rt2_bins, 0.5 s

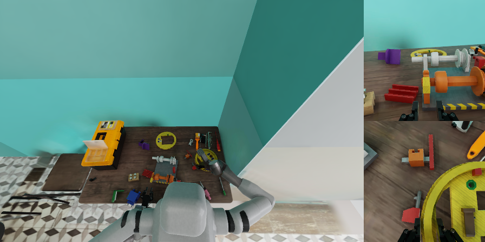R 409 -131 60, 41 36 -84, 55 -83 -8, 24. L 214 258 77, 99 -13 0, -13 -99 0, 27. Camera -48 -1 1192, 64 1 -77, 0 -100 -1

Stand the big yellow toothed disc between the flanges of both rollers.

0 116 186 194 185 133 119 255 128 128 128 128 128 128 154
